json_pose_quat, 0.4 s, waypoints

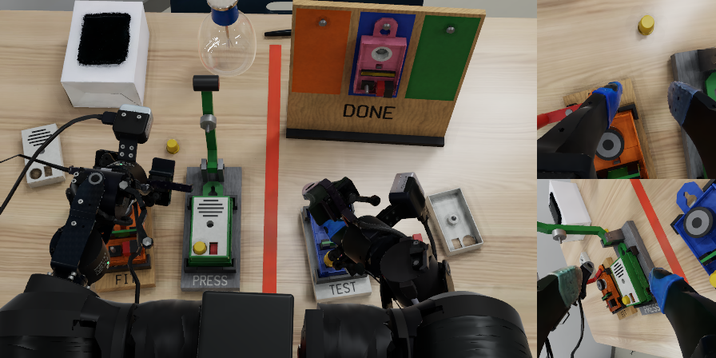R 266 -67 152, 65 47 -59, -39 -47 -80, 54. L 347 175 79, 56 -10 -82, -15 -99 2, 38. Camera -99 -8 1012, 42 1 -91, 2 -100 0
{"right": {"position": [0.266, -0.067, 0.152], "rotation": [0.384, -0.823, 0.345, -0.236], "gripper": 0.054}, "left": {"position": [0.347, 0.175, 0.079], "rotation": [0.031, 0.951, -0.068, 0.299], "gripper": 0.038}}

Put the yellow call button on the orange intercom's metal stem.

{"right": {"rotation": [0.384, -0.824, 0.344, -0.236]}, "left": {"position": [0.408, 0.153, 0.058], "rotation": [0.057, 0.914, -0.129, 0.381], "gripper": 0.037}}
